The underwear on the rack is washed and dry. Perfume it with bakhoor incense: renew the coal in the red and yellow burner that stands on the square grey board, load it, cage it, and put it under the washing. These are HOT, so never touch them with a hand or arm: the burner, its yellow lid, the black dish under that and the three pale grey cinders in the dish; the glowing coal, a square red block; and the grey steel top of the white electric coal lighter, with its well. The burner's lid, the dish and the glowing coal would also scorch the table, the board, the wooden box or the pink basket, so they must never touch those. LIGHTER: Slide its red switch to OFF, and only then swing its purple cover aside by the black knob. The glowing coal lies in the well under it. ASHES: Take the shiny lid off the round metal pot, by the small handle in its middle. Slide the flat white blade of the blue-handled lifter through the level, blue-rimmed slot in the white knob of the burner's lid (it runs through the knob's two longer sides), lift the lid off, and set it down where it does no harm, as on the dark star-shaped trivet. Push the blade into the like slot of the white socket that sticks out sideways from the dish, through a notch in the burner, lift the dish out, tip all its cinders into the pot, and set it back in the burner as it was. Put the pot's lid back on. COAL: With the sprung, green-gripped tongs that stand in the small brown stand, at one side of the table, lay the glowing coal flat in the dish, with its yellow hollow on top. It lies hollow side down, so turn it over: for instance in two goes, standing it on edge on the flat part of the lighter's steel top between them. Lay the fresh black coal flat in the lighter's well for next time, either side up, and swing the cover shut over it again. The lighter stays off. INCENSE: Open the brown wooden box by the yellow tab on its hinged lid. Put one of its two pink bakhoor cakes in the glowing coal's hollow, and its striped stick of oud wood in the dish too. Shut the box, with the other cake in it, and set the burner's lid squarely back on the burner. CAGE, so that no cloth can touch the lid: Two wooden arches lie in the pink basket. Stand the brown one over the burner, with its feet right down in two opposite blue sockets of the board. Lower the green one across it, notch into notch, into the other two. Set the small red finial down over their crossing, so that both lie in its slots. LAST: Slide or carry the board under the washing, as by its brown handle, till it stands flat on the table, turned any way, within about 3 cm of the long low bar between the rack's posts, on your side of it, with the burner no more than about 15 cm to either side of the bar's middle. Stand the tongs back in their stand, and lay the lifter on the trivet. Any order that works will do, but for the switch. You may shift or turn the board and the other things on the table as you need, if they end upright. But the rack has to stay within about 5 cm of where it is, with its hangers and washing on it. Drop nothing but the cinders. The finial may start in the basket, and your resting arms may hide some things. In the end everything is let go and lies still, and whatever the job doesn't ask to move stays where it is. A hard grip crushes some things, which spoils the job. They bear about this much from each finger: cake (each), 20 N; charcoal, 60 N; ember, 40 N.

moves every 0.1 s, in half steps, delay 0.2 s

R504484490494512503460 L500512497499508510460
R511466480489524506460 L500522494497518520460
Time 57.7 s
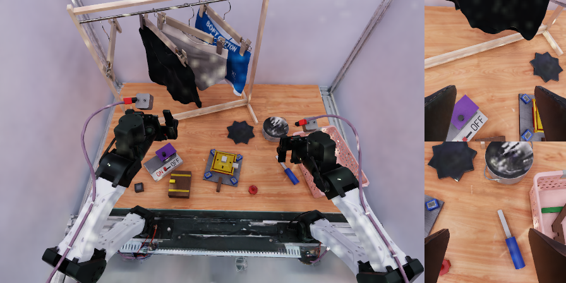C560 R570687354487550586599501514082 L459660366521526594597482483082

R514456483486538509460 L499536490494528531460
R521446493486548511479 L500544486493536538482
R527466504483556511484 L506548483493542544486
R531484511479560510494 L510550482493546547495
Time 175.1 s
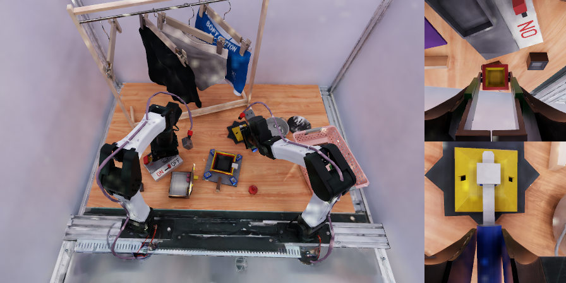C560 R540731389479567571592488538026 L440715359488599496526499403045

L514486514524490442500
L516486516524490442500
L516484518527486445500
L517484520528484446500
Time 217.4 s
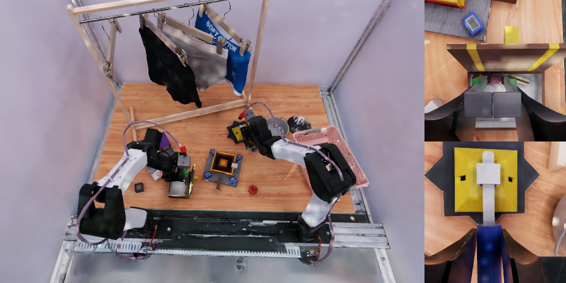C560 R540731389479567571592488538025 L472721339577564496495499400036

L500500500500500500465
L500500500500500500465
L497490500
L496480499
L493462499
L490446501
L489426506
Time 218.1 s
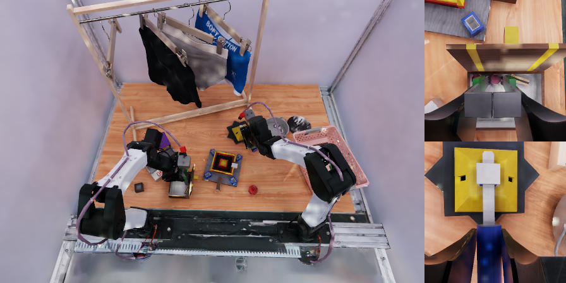C560 R540731389479567571592488538025 L472720339577564495495498400036

L487418504
L487438499
L490462493
L492454509503502494490
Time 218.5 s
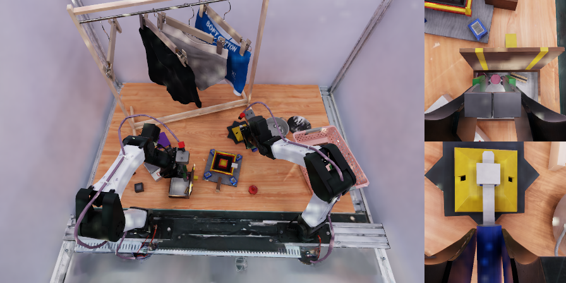C560 R540731389479567571592488538025 L471710340577564496495501400036

L492430528511502489490
L494402551520502483490
L503390557523502477490
L516390552520504475490
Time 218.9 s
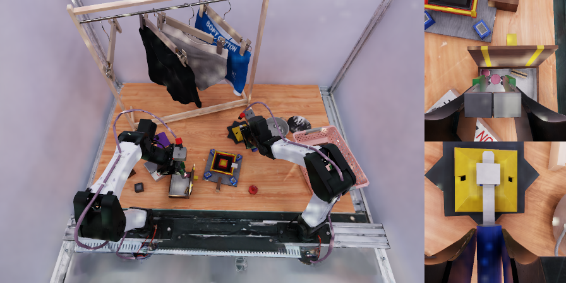C560 R540731389479567571592488538025 L470704344577563500495506400036

L524392552518506473490
L538396555518506473490
L550402558516504473490
L569424549510504479490
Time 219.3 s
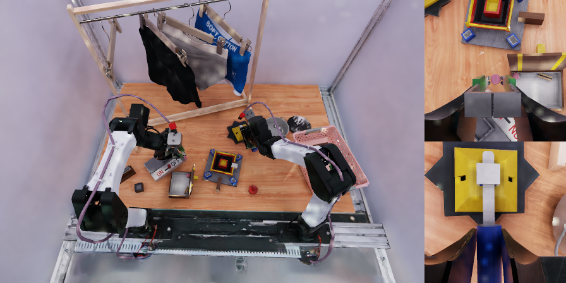C560 R540731389479567571592488538025 L472688354583556507495519402036

L586440546506502483490
L575458538503500486490
L574480534500498492490
L572498532497494497490
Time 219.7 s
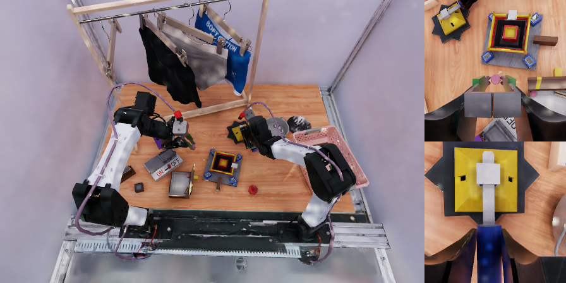C560 R540731389479567571592488538025 L482682358586551505493521403036

L567504530496496501490
L565524522492494506490
L562540520490492510490
L554536517493492510490
